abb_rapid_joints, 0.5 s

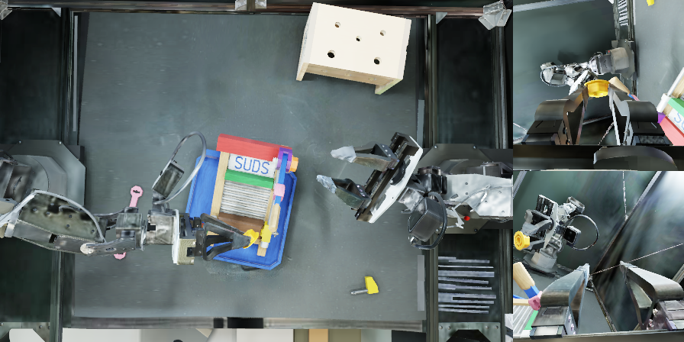R joints 2 -28 68 11 -61 -45, 29 -122 321, 13 94 32, 77 -30 57, 41. L joints -16 -13 41 -48 -21 -39, -82 10 272, -3 -97 -22, 16 21 -96, 23. Camera -4 -1 859, 5 -2 -100, 1 -100 2
T_ROB_R: MoveAbsJ [1.7,-27.8,68.4,10.9,-61.2,-45.2], vmax, fine, tool0;
T_ROB_R: g_MoveTo 40.7;
T_ROB_L: MoveAbsJ [-16.4,-13.0,40.7,-47.9,-21.3,-38.5], vmax, fine, tool0;
T_ROB_L: g_MoveTo 22.9;

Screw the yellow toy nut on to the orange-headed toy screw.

T_ROB_R: MoveAbsJ [1.7,-15.2,73.4,11.9,-72.3,-39.3], vmax, fine, tool0;
T_ROB_L: MoveAbsJ [-14.0,-10.2,41.1,-53.3,-24.4,-44.5], vmax, fine, tool0;
T_ROB_L: g_MoveTo 0.0;
